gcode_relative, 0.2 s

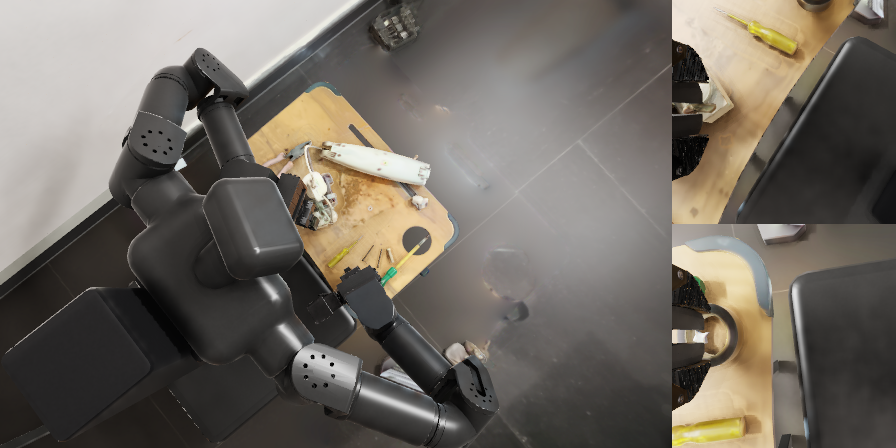R 177 -171 40, 1 0 -100, 13 99 0, 10. L 176 33 132, 3 -12 -99, -50 86 -12, 9. Camera 126 -145 1460, 8 9 -99, 77 -64 0

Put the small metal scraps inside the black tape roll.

T1 G91 G1 X-0.2 Y0.2 Z0.7 A0.0 B0.0 C0.0 S22.1
T2 G91 G1 X-0.7 Y-22.3 Z-7.3 A-0.1 B-0.3 C-3.1 S0.0
